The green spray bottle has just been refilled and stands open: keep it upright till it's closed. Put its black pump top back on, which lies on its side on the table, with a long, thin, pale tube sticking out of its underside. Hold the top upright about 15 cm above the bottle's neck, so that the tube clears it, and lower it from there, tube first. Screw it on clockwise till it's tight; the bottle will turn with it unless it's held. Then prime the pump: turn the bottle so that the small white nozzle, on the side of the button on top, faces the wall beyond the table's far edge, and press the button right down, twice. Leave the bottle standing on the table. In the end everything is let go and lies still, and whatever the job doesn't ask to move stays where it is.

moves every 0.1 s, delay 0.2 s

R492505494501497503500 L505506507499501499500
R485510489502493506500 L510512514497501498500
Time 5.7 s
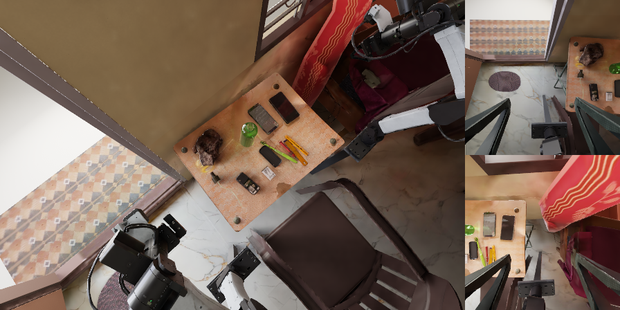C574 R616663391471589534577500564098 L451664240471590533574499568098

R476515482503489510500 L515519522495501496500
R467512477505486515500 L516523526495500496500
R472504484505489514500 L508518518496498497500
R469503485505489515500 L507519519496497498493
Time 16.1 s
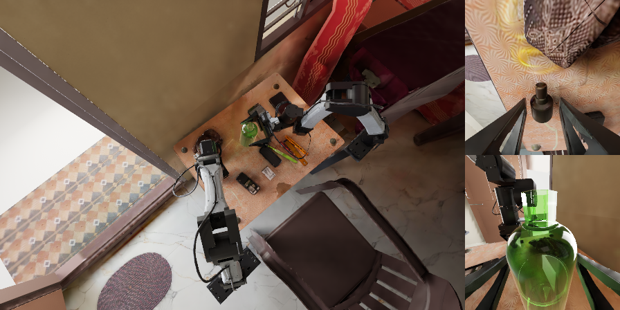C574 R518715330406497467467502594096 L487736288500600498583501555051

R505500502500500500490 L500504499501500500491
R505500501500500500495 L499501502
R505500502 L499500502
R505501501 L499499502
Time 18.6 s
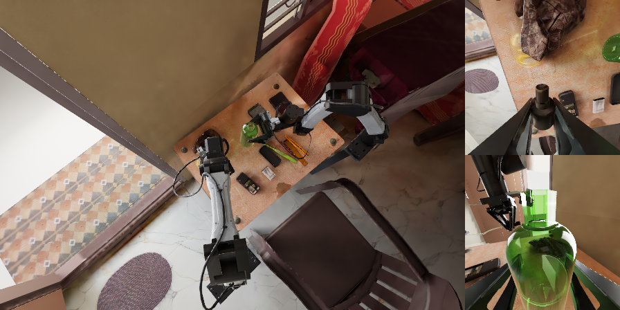C574 R519715330406496467467501594065 L491715292496599516587496549030

R503501501 L502439516520505509490
R503501500 L502438517520505509490
R503500500 L502437517521505509490
R503501500 L502435518522505510490
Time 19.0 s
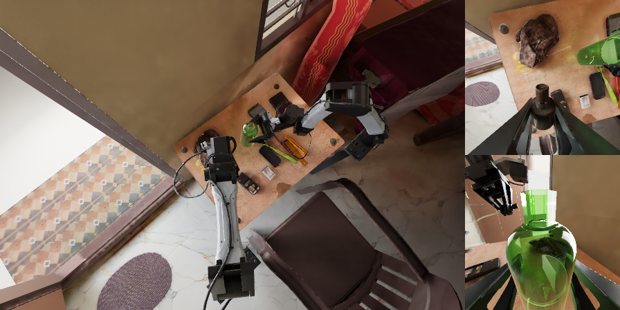C574 R519715330406496467467501594065 L494702295492595530590494543030

R502501500 L503434518522505510490
L503432519523505510490
L502432519524505509490
L502431518524505509490
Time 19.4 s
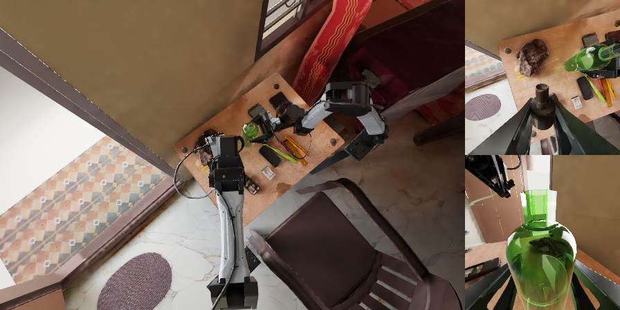C574 R519715330406496467467501594065 L497689299488589544593495536030

L502430518524505509490
L503429519525505509490
L506429520527505509490
L508430521528506510490
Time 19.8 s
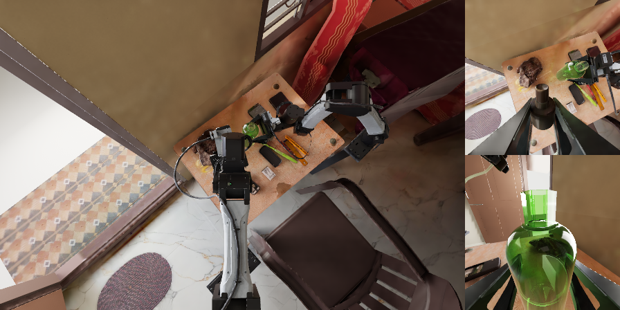C574 R519715330406496467467501594065 L499675303486580558595495529030

L506437519525504509490
L508438524528505509490
L511438527531505510490
L516442532534507510490
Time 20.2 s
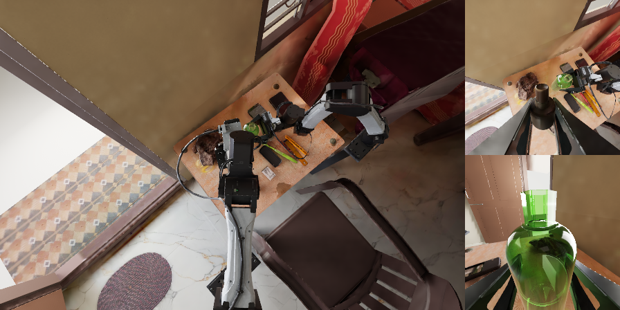C574 R519715330406496467467501594065 L503665308486569571598498522030

L520449534535507510490
L520453536535507510490
L520452537536506510490
L520449538537506510490
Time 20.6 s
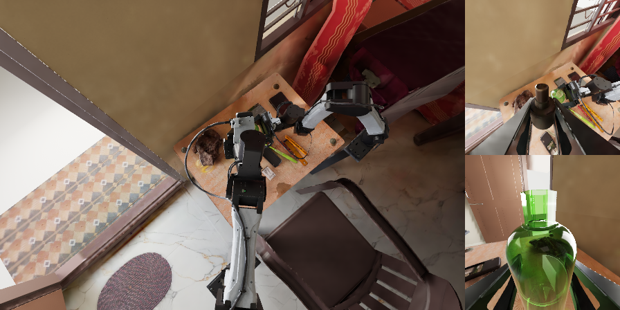C574 R519715330406497467467501594065 L509659316488552584599502513030

L520452538536506509490
L513460528529504507490
L511465522526503506490
L510466518525503505490
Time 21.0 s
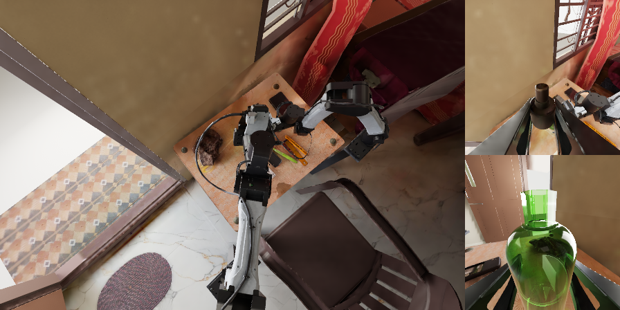C574 R519715330406497467467501594065 L517655327493529595599509505030

L508467513521502503490
L507476510518502502490
L506481507516502502490
L504482505514501501490
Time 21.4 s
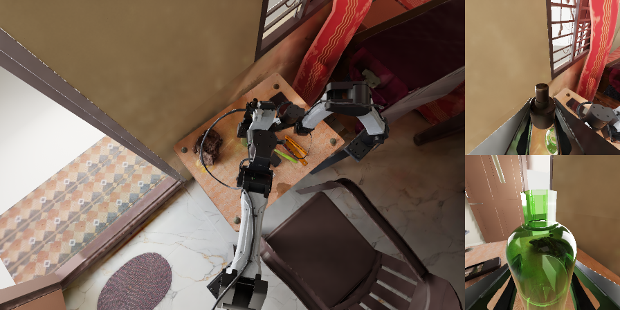C574 R519715330406497467467501594065 L520653332495516599599513503030

L503485503512501501490
L502485501510501500490
L501487500510500500490
L501486500509500499490
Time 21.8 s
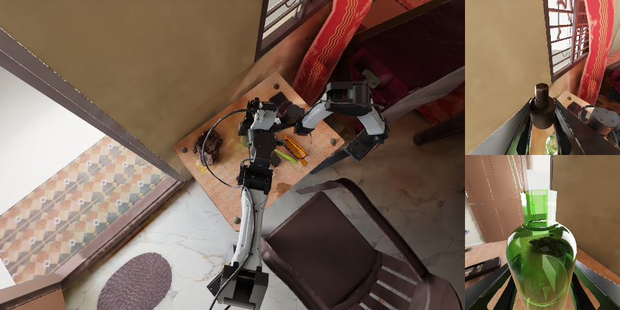C574 R519715330406497467467501594065 L521654334495510599599515503030

L500488500508500499490
L501490500508500499490
L500490500508500499490
L500488500507500499490
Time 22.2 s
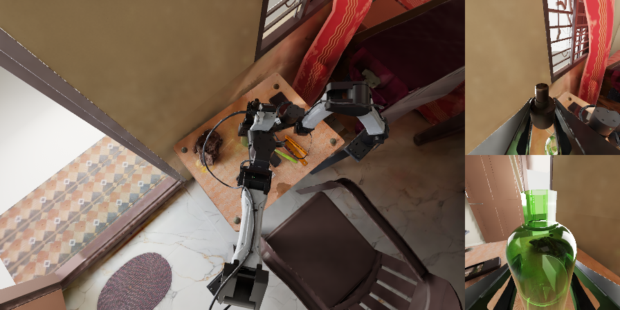C574 R519715330406497467467501594065 L521656334495509600599515503030

L500485500507500499490
L500482500508500499490
L500482500508500499490
L500483500507500499490
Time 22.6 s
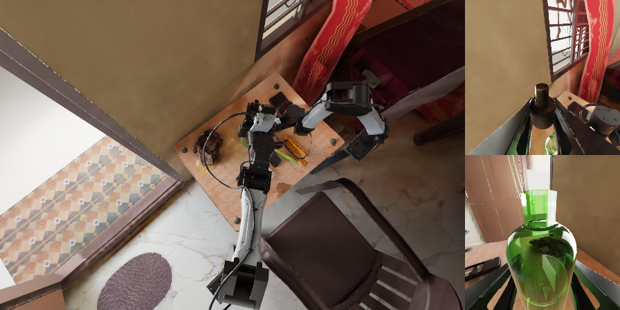C574 R519715330406497467467501594065 L521657334495509600599515503030

L500484500507500499490
L500484499507500499490
L500484499507500499490
L500484499507500499490
L500484500507500499490
L500484500507500499490
L500485499506500500490
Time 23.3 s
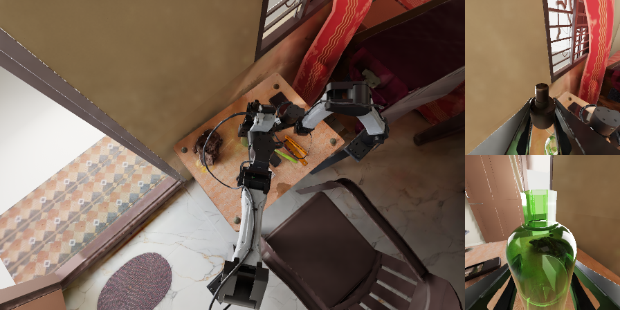C574 R519715330406497467467501594065 L521657334495508600599515503030

L500487499505500500490
L500488499505500500490
L500488499505500500490
L500488499505500500490
